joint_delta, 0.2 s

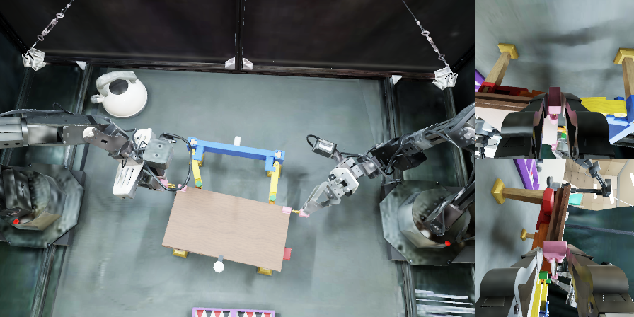R joints -46 12 66 -82 -84 96, -6 -166 130, -58 81 -9, -14 2 99, 26. L joints 22 -17 47 -36 41 51, 39 155 130, -21 -50 -84, 98 -16 -15, 14. Camera -184 -12 924, 35 0 -94, 4 -100 1

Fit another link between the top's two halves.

R503502495501501502474 L493506497501496491486
